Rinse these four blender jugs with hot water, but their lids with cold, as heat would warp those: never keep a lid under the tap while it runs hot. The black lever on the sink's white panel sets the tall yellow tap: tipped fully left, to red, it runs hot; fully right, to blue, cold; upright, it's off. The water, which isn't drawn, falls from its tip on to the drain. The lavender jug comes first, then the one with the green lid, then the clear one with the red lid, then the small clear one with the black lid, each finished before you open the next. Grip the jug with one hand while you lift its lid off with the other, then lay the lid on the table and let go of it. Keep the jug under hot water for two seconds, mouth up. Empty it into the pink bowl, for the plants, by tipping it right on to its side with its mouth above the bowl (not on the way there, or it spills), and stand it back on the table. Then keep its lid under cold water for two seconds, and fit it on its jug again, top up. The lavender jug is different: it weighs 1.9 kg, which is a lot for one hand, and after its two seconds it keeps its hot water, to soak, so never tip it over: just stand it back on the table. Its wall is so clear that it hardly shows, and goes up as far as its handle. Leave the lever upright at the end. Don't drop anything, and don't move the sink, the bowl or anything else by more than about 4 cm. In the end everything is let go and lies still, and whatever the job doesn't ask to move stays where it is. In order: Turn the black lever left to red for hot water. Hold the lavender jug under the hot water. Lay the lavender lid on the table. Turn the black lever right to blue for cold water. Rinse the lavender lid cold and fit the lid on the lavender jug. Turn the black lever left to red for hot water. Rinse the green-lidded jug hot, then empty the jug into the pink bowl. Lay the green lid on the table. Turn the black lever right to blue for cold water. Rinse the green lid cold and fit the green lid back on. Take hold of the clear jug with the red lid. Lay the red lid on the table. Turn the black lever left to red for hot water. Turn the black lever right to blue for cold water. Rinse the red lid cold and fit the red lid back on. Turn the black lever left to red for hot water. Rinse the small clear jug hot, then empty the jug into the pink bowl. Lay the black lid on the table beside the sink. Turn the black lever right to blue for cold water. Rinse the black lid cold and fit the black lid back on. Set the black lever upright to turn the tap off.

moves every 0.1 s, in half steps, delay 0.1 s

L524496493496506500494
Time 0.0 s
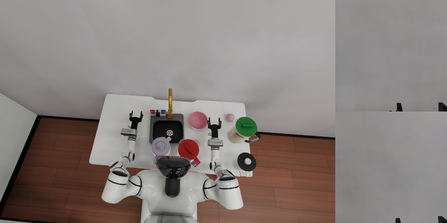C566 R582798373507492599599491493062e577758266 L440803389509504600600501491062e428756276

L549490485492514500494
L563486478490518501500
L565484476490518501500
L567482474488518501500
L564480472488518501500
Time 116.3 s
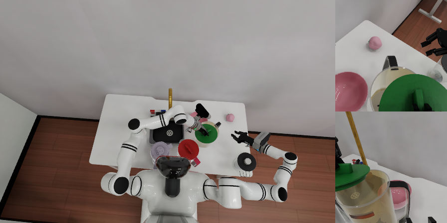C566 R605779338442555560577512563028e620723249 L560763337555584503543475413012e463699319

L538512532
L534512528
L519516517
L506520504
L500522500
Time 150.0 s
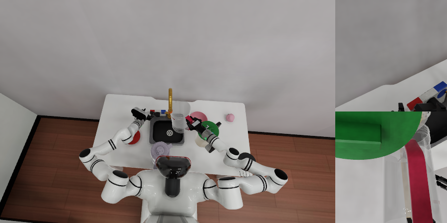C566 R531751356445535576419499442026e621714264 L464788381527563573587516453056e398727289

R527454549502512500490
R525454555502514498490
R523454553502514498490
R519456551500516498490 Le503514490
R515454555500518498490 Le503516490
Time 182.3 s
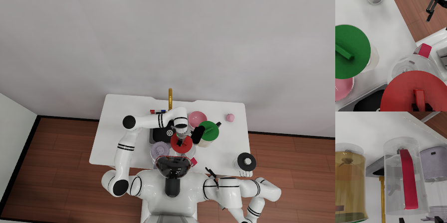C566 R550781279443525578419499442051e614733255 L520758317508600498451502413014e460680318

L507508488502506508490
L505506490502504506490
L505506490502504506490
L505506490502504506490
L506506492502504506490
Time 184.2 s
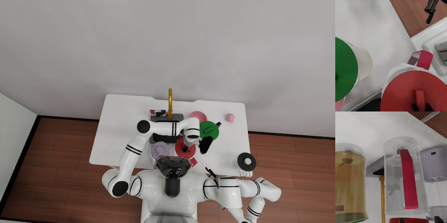C566 R550781279443525578419499442051e614733255 L526770312501600500446500416014e473685315

L500524498
L508516496
L514506493
L518500491
L516500491
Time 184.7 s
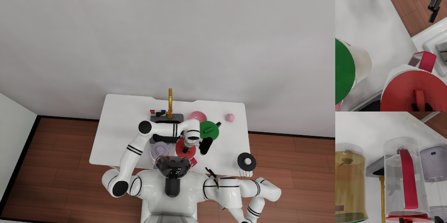C566 R550781279443525578419499442051e614733255 L528773311500600500446500416014e473688315

L510502493498500492490
L504504498493500488490
L500506502491500486490
L500506502491500484490
L500504502489500485490
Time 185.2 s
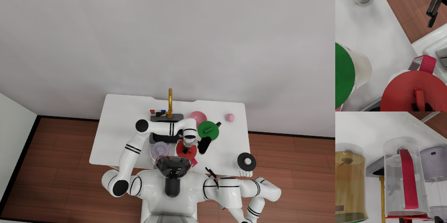C566 R550781279443525578419499442051e614733255 L528774310509600495446501416014e468690317

L500504502489500485490
L502504500491498484490
L502504500491498484490
L500506502493500488490
L498510502496500492490
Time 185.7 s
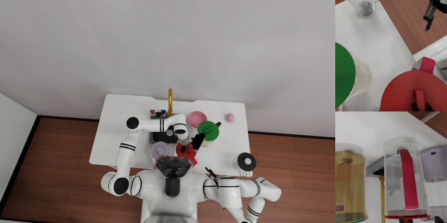C566 R550781279443525578419499442051e614733255 L527776311520597488446501416014e458694321

L498510502496500494490
L498512502496498496490
L498510502
L500504502
L500504502
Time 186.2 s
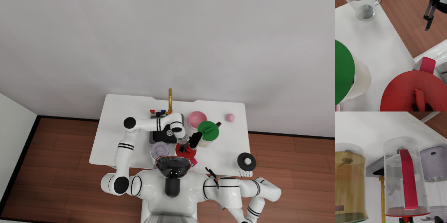C566 R550781279443525578419499442051e615732255 L527777311522596486446500416014e455697321

L500504502
L500504502
L500504502
L500504502
L500504502
L500504502
R526506498494508498500 L500504502500500498527
R550512497488518497500 L500504502500500498527
R566514494484524493500 L494480502500500500522
R568514494484524495500 L492456504500498500505
R572514494484524495500e520460469 L487450519504494502500
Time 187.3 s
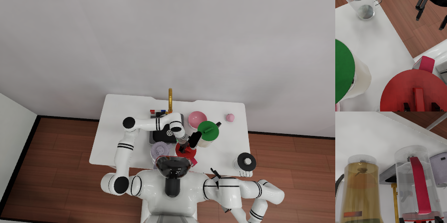C566 R561783278456535583411496454051e617729251 L526774312523596486447500415039e454695321

R572514492484524495500e520458467 L482458531508488504500
R572512492486526495500 L477474547512480503517
R570510492488526495500 L475488558516474505517
R572508492488526495500 L474502564518470507511
R572506490488526497500 L476508564520470505500
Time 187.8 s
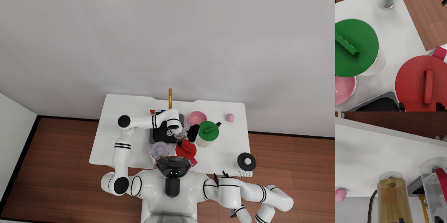C566 R581786276478548585403494478051e620720245 L519769325519598503468509406055e451688321

R571506488490526497500e510464473 L476514564520470505500
R571504488492526496500e508462471 L476518562520470505500
R571504488492526494500 L477520559520470503500
R571502486492526496500 L477522559520472503500
R571500484494528496500 L477524557520472503500
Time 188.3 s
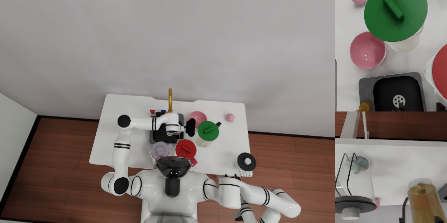C566 R599788272499555584400496502051e622713240 L513774342511596526496526404055e451687321

R571498484496528494500 L477526555520472503500
R569496482496528496500e503470480 L477528553522472501500
R569494482496526496500e503466482 L477530553522472499500
R567496482496524496500 L475530550520472499500
R561496482498524498500 L473530552520472499500
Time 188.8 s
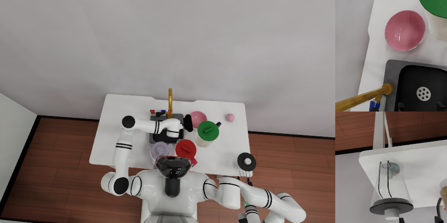C566 R615787268518557580403499523051e622708238 L508780355503590544519543412055e454691321

R533496490500514498500 L471530552522472497500
R510498497 L469532550522472497500
L467532548522472497500
L467530550524472495500
L465530550524474495500
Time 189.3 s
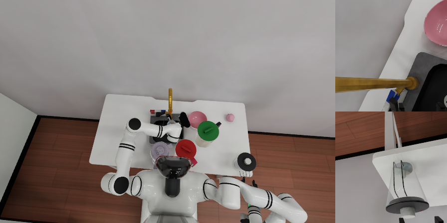C566 R619786267524557578404500529051e622707237 L501786368493579561544558431055e457699321

Re500490492 L463530548524474493500
Re500490492 L461530548521476491500
L461528548520478491500
L471534548512486493500
L480540543506494498500
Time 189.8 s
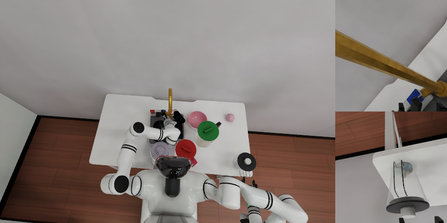C566 R619786267524557579404500529051e622706236 L492793381485567573560564452055e459709319

L486540539
L488538535
L493522520
L496508506
L486492499499500490500
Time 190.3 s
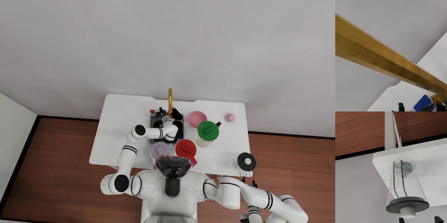C566 R619786267524557579404500529051e622706236 L490799388484566573561565454055e455713319

L470482500499500480500
L452474501498500474500
L450474499498500470500
L444480499500498468500
L442484501500498466500
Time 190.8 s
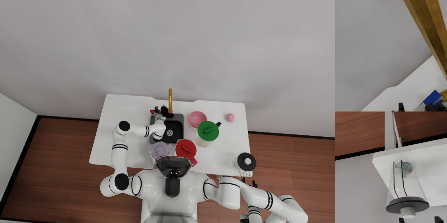C566 R619786267524557579404500529051e622706236 L480793388503568573576546454056e433709319

L442494499500500464500
L444502499500500466500
L460506498499500480500e436500472
L468512498497498486500e456506474
L474512498499500486500
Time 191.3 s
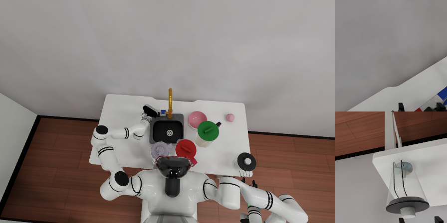C566 R619786267524557579404500529051e622706236 L471793388518566573584529453056e414709313

L470516498499498486500
L476512499500498492500
L482510499500500494500
L484510499500500492500e474528471
L480510499498498492500e472534466
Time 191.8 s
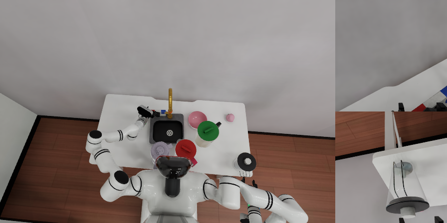C566 R619786267524557579404500529051e622706236 L467795388524564573585522453056e407713307

L480512499497496490500
L482510499499498490500
L484510499
L488506499
L492504498e495514488
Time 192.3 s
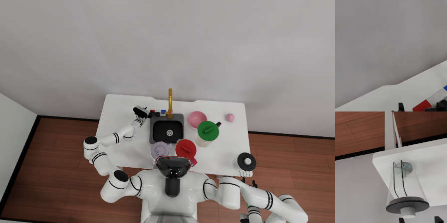C566 R619786267524557579404500529051e622706236 L465797388528563573587517453056e403718302

L492504498e495514488
L492504498
L492504498
L492504498
L494504498
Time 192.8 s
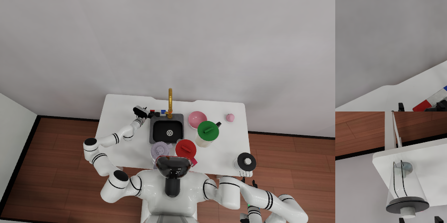C566 R619786267524557579404500529051e622706236 L465797388528563573587516453056e402719301

L494504500
L494504500
L494504500
R502518504 L494504500
R502536508 L494504500
R501550512 L494504500
R501556514500502500500 L494504500
R503556520 L494504500
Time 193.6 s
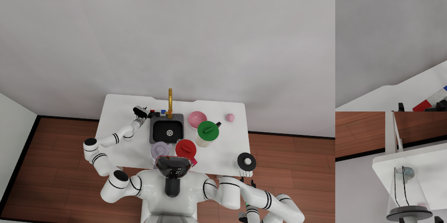C566 R620795268525558578405501530051e621711236 L465797388528563573587516453056e402719301

R503548522 L494504500
R503528516 L494504500
R503518516 L494504500
R507516522 L494504500
R507516524 L494504500
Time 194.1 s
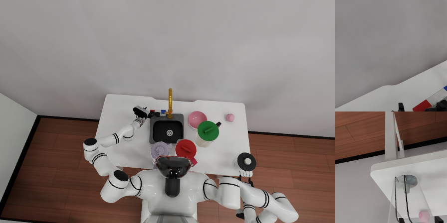C566 R621803273525558578405500530051e621716238 L465797388528563573587516453056e402719301

R505510516 L494504500
R503508512 L494504500
R503508514 L494504500
R503510516 L494504500
R503510514 L494504500
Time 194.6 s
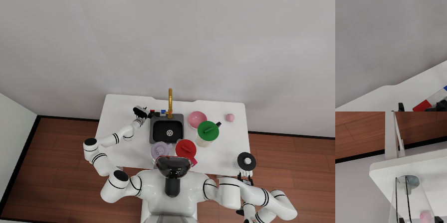C566 R622806276525558578405501530051e621717240 L465797388528563573587516453056e402719301

R503510514 L494504500
R501506512 L494504500
R500504508500500502460 L494504500
R500502502500500502460 L494504500
R500500502500500500460 L494504500
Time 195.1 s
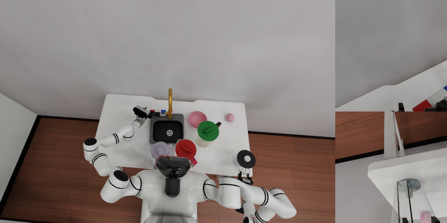C566 R622807278525558578405500530021e621718242 L465797388528563573587516453056e402719301

R500500502500500500479 L494504500
R500500502500500500494 L494504500
L494504500
L494504500
L494504500
L494504500
L494504500
L494504500
L494504500
L494504500
L494504500
L494504500
L494504500
R495490484 L494504500
R492478470 L494504500
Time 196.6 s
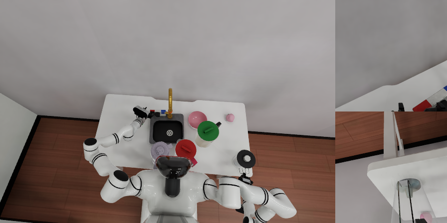C566 R622805277524558578405500530000e621717240 L465797388528563573587516453056e402719301

R487470457 L494504500
R485466453 L494504500
R500458464500490500540 L494504500
R515450481500480500540 L494504500
R530446498502472498540 L494504500
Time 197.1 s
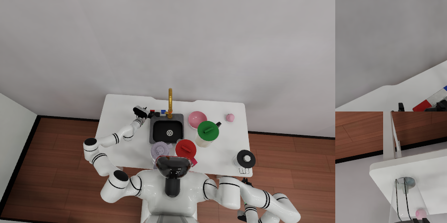C566 R621796269519558579403499524027e621712238 L465797388528563573587516453056e402719301

R530450506502470498524 L494504500
R531454510500470496511 L494504500
R527460508500474498500 L494504500
R514476505500484498500 L494504500
R504492502 L494504500
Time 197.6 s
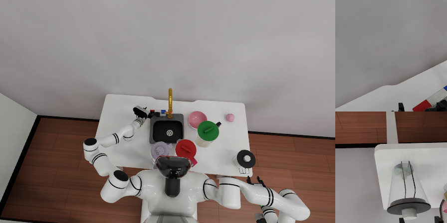C566 R628786271503557582400500503051e624703241 L465797388528563573587516453056e402719301

L494504500
L494504500
L494504500
L494504500
L494504500
L494504500
R500518504 L494504500
R498536508 L494504500
R497552514500502502500 L494504500
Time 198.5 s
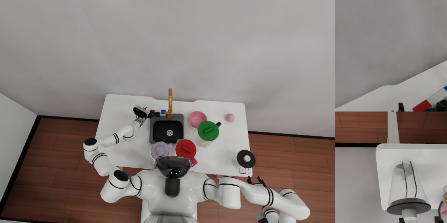C566 R628790271502558582400501502051e624705241 L465797388528563573587516453056e402719301

R497558516 L494504500
R497556518 L494504500
R499548520 L494504500
R501528516 L494504500
R501518520 L494504500
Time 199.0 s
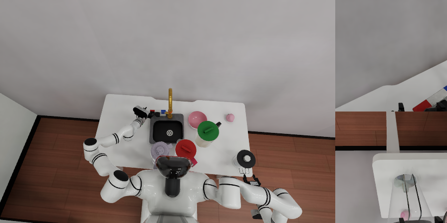C566 R627802275502558581400500503051e622713242 L465797388528563573587516453056e402719301

R501516522 L494504500
R500516526 L494504500
R501510516 L494504500
R501508514 L494504500
R501508514 L494504500
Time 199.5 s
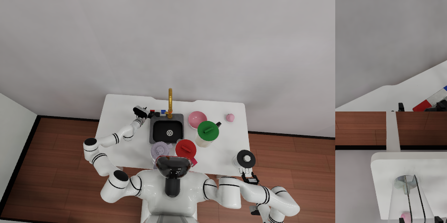C566 R627805279502558581400500503051e622715244 L465797388528563573587516453056e402719301

R501508516 L494504500
R501508514 L494504500
R499510514 L494504500
R501508512 L494504500
R500504508502500500460 L494504500
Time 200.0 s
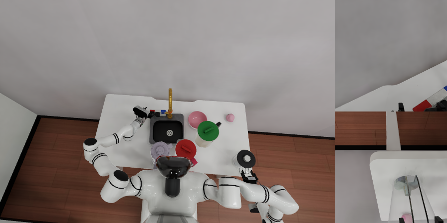C566 R627807282502558581400500502051e622716245 L465797388528563573587516453056e402719301

R500500504502502500460 L494504500
R500500502500502502460 L494504500
R500500500500500502476 L494504500
R500500500500500500476 L494504500
R500500500500500500476 L494504500
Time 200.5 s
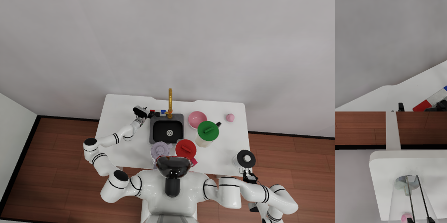C566 R628807282502558582400500502024e622716245 L465797388528563573587516453056e402719301

L494504500
L494504500
L494504500
L494504500
L494504500
L494504500
L494504500
L494504500
R500478500 L494504500
R500456500 L494504500
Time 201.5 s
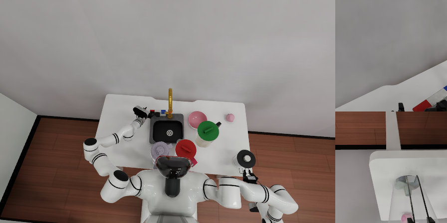C566 R627806282502558581400499503025e622714246 L465797388528563573587516453056e402719300

R503442514 L494504500
R500440526 L494504500e497522484
R495452546504496500490 L494504500e497528480
R493466560504494498490 L492504498498494496500
R492476571502492498490 L494502498
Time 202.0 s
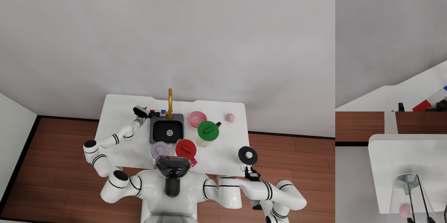C566 R626795289500558582400500500024e625703252 L465797388528562573587516453056e402722299

R490482571500494500490 L494502500
R490484571502494500490 L494502500
R488484571 L494502500e499524482
R488484571502496500490 L494504500e501528480
R486482575502494500490 L494504500
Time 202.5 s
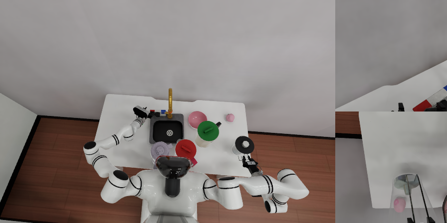C566 R623792306496558581400499495024e624695261 L465797388528562573587516454056e402724297

R486482573e493466522 L494502500
R486482573502496500490e493468518 L494502500
R482482573502494500490 L494502500e501520486
R482480575504494500490 L494502500e501522484
R480480573 L494504500
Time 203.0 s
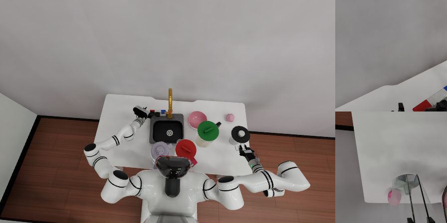C566 R619789325492558581400500491024e622688269 L465797388528562573587515454056e402726295

R480480571502496500490 L494502500
R478480571 L499484486
R478478571502496500490 L502464474502502502500
R474478570 L508448465e480506469
R474476570504496500490 L516438463e480506469
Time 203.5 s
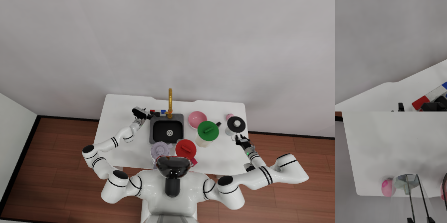C566 R615786339490559580401500488025e619683275 L463792384526563573587517454056e400726294

R470476570504494500490 L534444462498502496506
R470478568 L546450465494502496506
R466478566502494500490 L560450468494502496500
R460478562502494500490 L560452470494502496500
R456476563502492500490 L566454468494502496500
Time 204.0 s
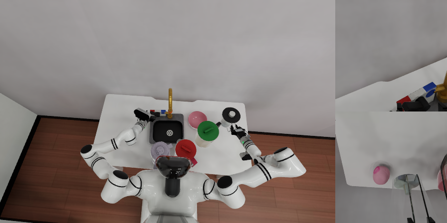C566 R607782354487559580401500484025e616680280 L471783374525567570589512457061e402725296

R451476559502492502490e491492513 L566456468494502496500e540508536
R449476555504492502490e491494513 L570458466494504496500
R451476553504492500490 L568460466492504496500
R445476549502490500490 L570460466492504498500
R439474546502490500490 L570460466492504498500
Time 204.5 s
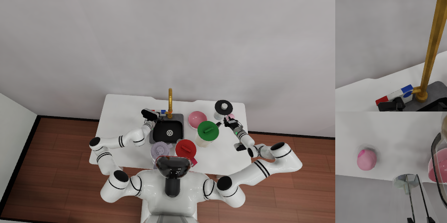C566 R595778367481558579403500477024e612677284 L484775367523572565591507460061e413723306

R436474536502490500490 L572462464492506496500
R429476526502488502490 L572462466492504496500
R427478516502486502490 L572464466492504498500
R427476512502486502490 L574464468492504500500
R426476508502486502490 L574466468492502500500
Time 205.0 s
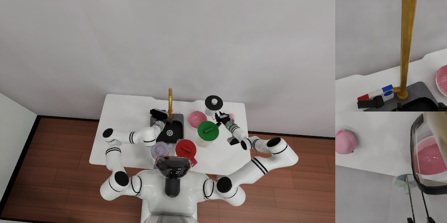C566 R577773372472558576406500466024e608675288 L499766359521577560593503464061e432718316

R426476504502486502490e494492502 L574466468490502501500
R428478498502486502490e496492500 L572466470490502501500
R428476494502486502490 L573464474490500499500
R429474490502484500490 L573462476488500501500
R429474486502484502490 L571462478488498501500
